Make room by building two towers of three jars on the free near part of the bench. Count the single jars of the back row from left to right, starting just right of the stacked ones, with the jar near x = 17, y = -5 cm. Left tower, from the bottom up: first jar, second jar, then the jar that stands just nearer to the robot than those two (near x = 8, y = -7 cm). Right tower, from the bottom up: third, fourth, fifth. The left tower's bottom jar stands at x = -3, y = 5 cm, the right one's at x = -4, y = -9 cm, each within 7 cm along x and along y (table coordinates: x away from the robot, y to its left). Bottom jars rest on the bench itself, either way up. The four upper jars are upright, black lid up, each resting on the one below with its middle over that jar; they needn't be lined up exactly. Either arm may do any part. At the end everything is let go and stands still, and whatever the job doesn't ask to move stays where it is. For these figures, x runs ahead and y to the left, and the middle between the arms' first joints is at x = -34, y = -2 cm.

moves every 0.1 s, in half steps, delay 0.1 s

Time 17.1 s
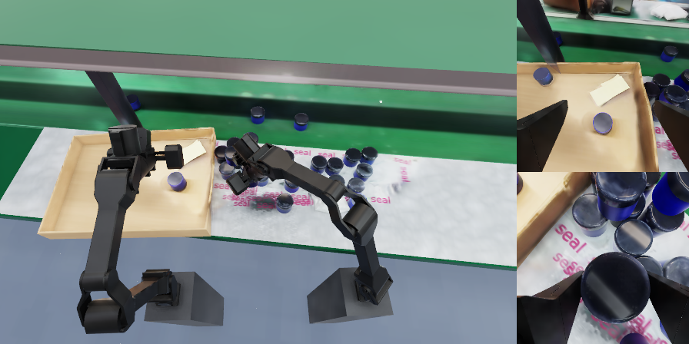C560 R486716368473589537579499561054 L426672366497565576600500504086

hold
hold
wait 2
R491522487
R472562456
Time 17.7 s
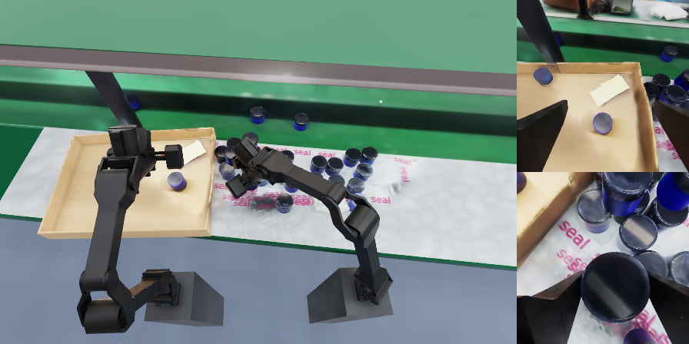C560 R486717367473589538579499561054 L426672366497565576600500504086

R466602428
R476588435
R492542469
R500508496
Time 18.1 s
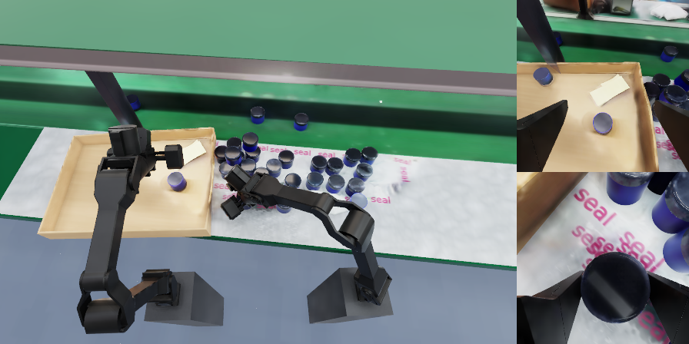C560 R482732355473589537579498561054 L426672366497565576600500504086

hold
hold
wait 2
R498506500
R496512500
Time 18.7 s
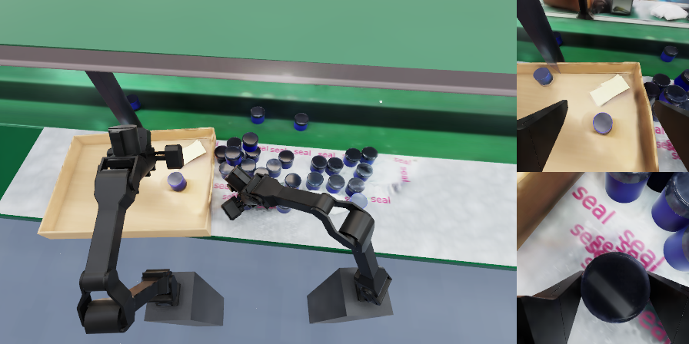C560 R482732356473589538580498561054 L426672366497565576600500504086

R500518500
R500516500
R502510500500500500519
R502506498500500500519
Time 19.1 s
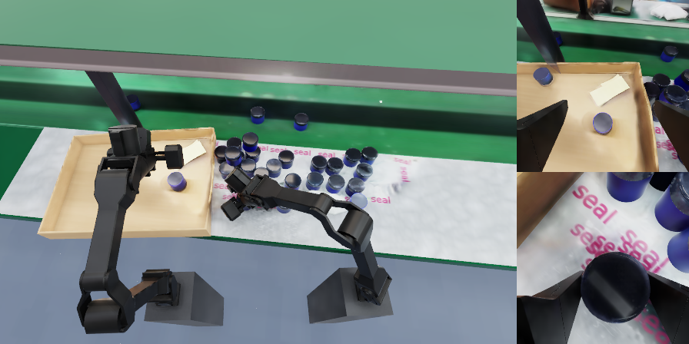C560 R482734356472588539580499560058 L426672366497565576600500504086

R502504498498500498514
R502504498
hold
R502504500
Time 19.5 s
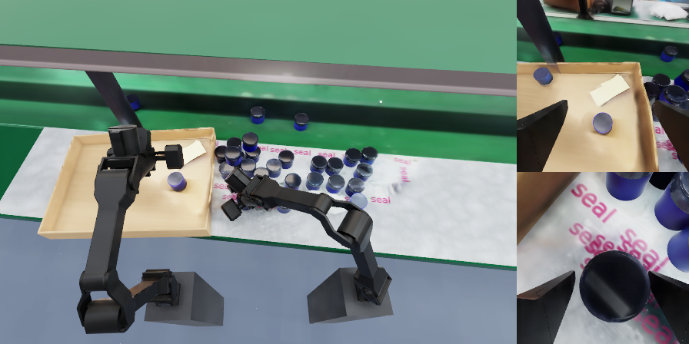C560 R482734356473588538580498560071 L426672366497565576600500504086

hold
R500462498
R500420500
R498436502
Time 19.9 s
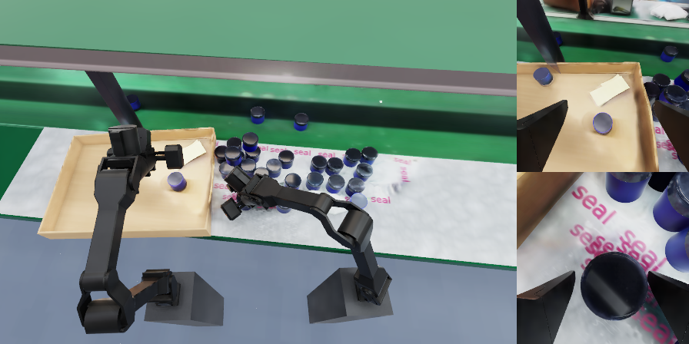C560 R482728356474589538580498561071 L426672366497565576600500504086

R498478500
hold
R502504498
hold
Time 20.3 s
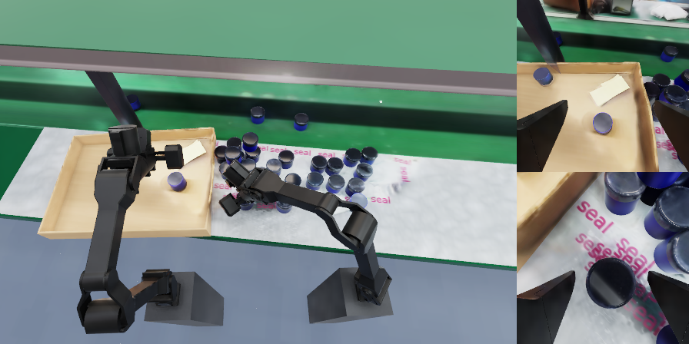C560 R481725356473589538580498560071 L426672366497565576600500504086

hold
R504500508500504500500
R514500533496518500500
R531498564494536500500
R551500591492554498500
R568502604490566497500
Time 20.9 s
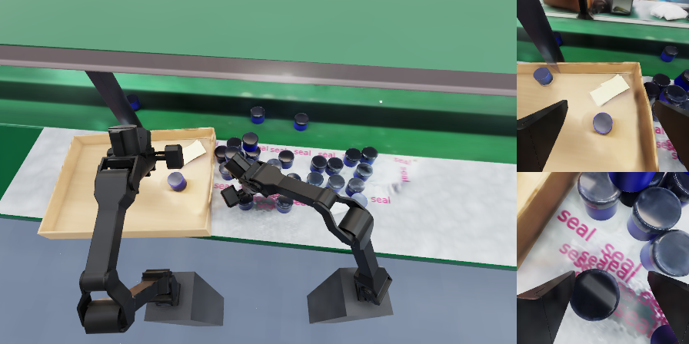C560 R487725367482590540591499542071 L426672366497565576600500504086

R584502613490574497500
R596502611492576498500
R605504602496574498500
R605506588498568498500
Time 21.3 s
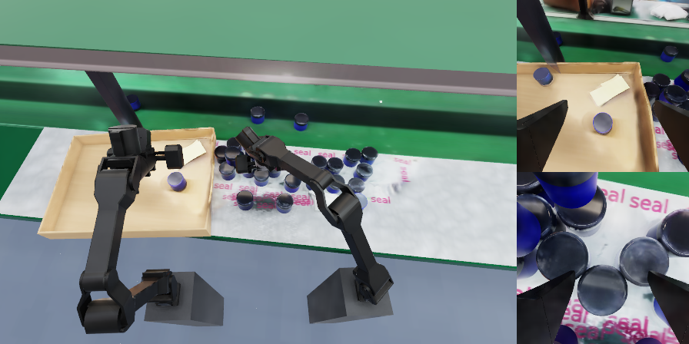C560 R504726387503592539600498498071 L426672366497565576600500504086

R594504569498558498500
R575504548498546498500
R547502527500528500500
R519500511500512500500
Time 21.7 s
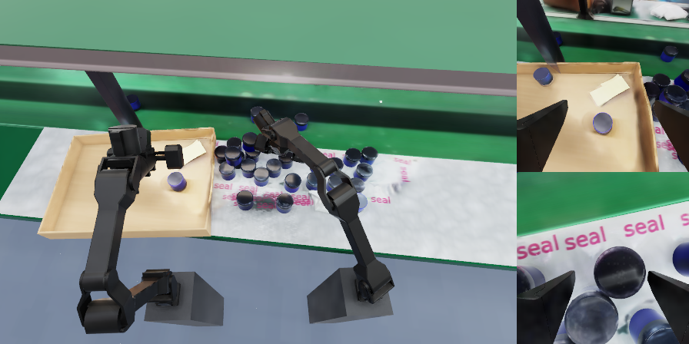C560 R523727400519592534591496459071 L426672366497565576600500504086

R504500502
hold
hold
hold
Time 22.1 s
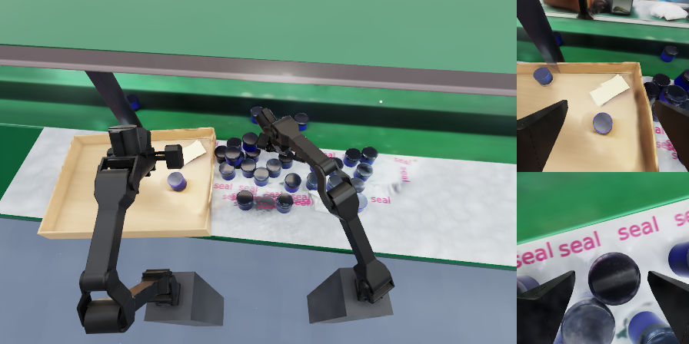C560 R523727401519592534591496459071 L426672366497565576600500504086

hold
R506506500500504500500
R510516501500506500500
R508524500
R504528500
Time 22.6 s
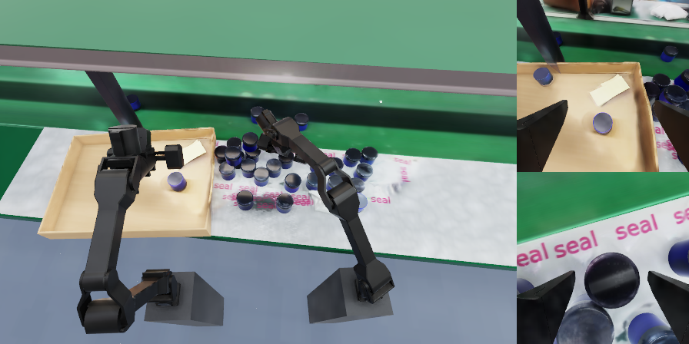C560 R525730401521592533590495457071 L426672366497565576600500504086

R502528500
R500526500
R500518500
R500512500
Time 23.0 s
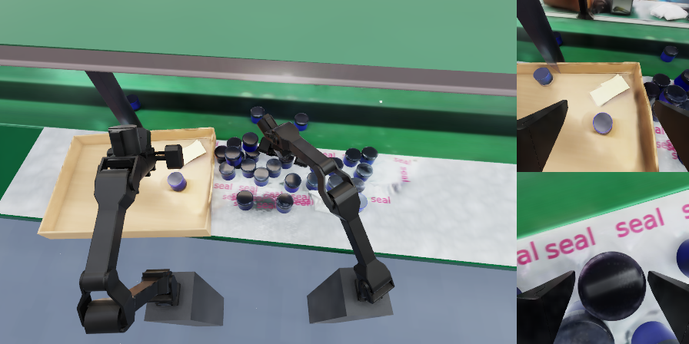C560 R525735401521592533590496456071 L426672366497565576600500504086

R500504500500500500472
R500500500500500500472
R500500500500500500485
R502500500500502500491
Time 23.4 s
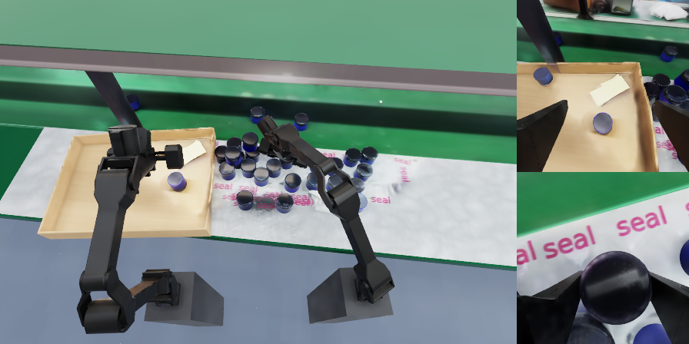C560 R525735401521592533590496457054 L426672366497565576600500504086

R502500500500502500491
R500500500500500500491
R498472500
R500444500
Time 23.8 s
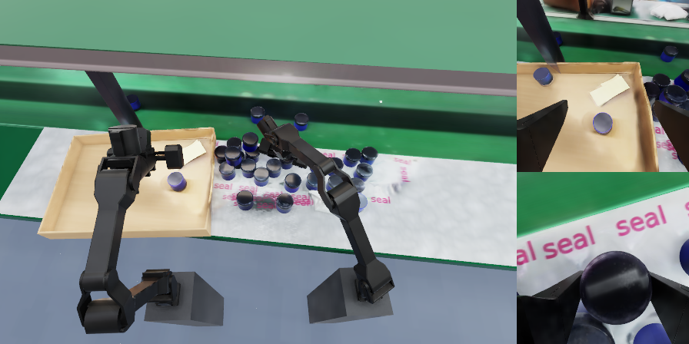C560 R525734401521592533590496456054 L426672366497565576600500504086

R500436502502484500490
R498444500502468500490
R498450502500458500490
R498450502500458500490
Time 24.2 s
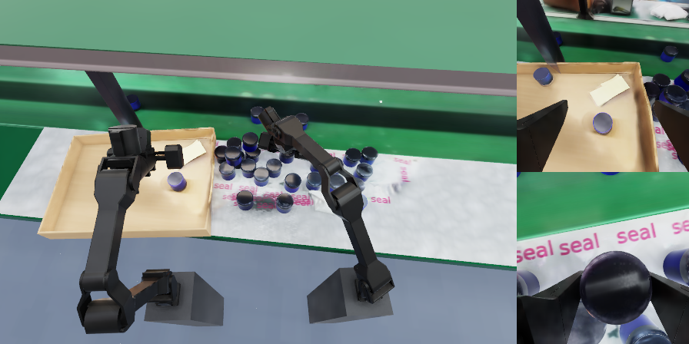C560 R524723401514592536596496473054 L426672366497565576600500504086

R498468500500476502490
R498486500502492502490
hold
hold
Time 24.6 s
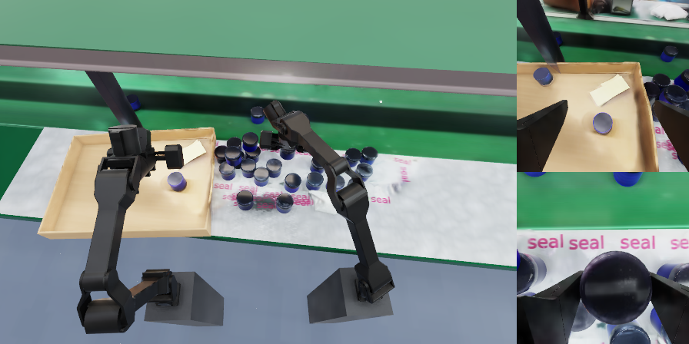C560 R524719401510592537599496484054 L426672366497565576600500504086

R500496502
hold
hold
hold
